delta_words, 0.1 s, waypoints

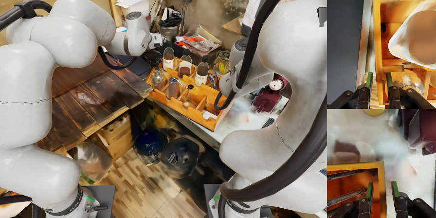R 358 638 683, 24 92 31, 79 0 -61, 32. L -52 642 892, 21 94 26, 79 0 -61, 24. Camera 683, 0 75 66, 100 0 0

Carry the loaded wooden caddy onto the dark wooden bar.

R right 1 down 2 away 1 tipaway 0 open 1 L right 1 down 2 away 1 tipaway 0 open 1
